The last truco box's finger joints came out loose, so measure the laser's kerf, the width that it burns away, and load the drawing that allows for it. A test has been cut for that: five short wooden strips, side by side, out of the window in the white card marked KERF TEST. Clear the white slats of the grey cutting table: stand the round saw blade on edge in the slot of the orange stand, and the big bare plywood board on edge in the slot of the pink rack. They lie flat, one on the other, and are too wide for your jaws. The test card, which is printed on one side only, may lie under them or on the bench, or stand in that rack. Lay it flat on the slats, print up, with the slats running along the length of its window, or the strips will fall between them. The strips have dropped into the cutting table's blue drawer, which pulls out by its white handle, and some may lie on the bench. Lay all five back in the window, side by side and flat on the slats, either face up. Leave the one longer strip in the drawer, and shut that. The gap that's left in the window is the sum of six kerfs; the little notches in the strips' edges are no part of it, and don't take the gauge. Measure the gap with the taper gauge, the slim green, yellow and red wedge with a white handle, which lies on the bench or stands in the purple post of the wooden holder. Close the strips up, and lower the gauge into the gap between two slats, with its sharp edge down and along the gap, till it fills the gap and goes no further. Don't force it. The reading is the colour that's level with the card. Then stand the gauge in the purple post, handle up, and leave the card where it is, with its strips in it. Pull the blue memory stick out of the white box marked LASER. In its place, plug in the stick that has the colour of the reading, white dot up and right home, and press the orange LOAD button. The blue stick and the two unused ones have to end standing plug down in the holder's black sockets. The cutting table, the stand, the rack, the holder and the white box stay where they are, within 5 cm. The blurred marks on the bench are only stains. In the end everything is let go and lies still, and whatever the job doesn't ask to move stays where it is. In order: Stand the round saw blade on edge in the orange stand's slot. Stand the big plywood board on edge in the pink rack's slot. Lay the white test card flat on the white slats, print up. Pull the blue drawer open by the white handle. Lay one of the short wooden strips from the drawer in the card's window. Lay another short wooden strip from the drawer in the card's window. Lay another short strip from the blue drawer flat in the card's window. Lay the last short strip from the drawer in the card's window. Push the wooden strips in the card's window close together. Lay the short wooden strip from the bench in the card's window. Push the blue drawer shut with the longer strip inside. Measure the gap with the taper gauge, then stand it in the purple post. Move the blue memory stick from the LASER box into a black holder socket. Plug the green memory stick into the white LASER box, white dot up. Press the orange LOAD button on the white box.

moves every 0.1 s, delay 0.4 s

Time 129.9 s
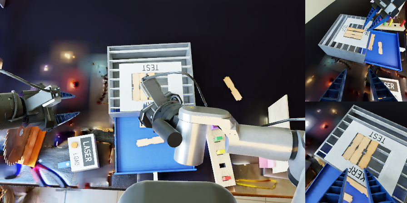C575 R499754316465582546579500561034e586686270 L449740312575560526533500406045e383674234

R503513483499481500500
R503513487499482499500
R502514489500481499500
R502515489500481500500
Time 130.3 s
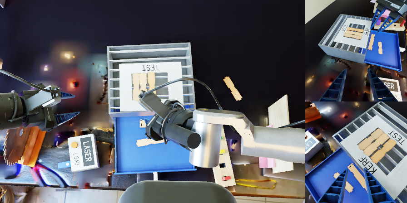C575 R499756307453582533557500582034e593681269 L449740312575560526533500406045e383674234

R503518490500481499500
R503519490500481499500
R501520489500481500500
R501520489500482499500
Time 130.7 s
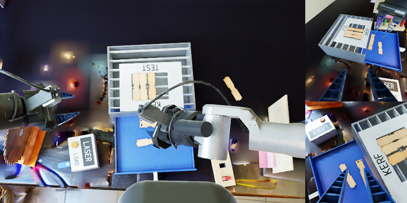C575 R499761301445582518531500595034e594676271 L449740312575560526533500406045e383674234

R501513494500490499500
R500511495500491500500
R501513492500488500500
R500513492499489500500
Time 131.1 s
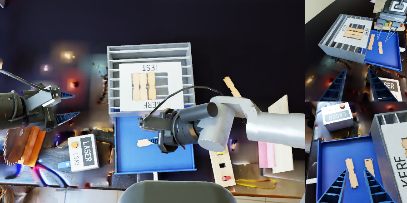C575 R499768296442582502503500600034e591673275 L449740312575560526533500406045e383674234

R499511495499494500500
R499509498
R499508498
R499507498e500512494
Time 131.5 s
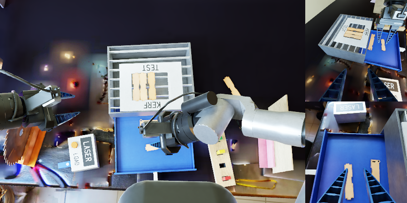C575 R500773293443582492485499599034e588675275 L449740312575560526533500406045e383674234

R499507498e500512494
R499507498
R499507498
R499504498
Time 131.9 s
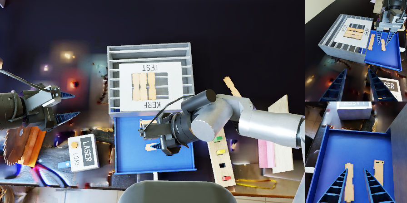C575 R500776292444582490482500598034e586679274 L449740312575560526533500406045e383674234

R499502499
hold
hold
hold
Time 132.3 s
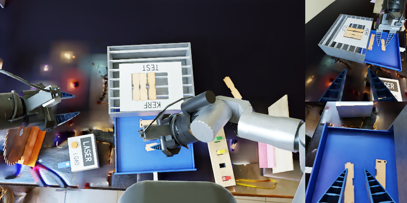C575 R500779292444582490482500598034e586682273 L449740312575560526533500406045e383674234

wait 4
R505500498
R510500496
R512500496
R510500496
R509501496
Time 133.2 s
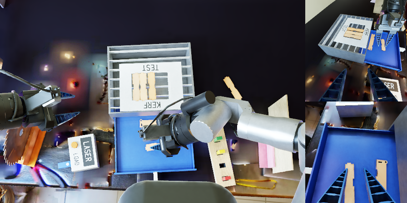C575 R500779292444582490482500598034e586682273 L449740312575560526533500406045e383674234

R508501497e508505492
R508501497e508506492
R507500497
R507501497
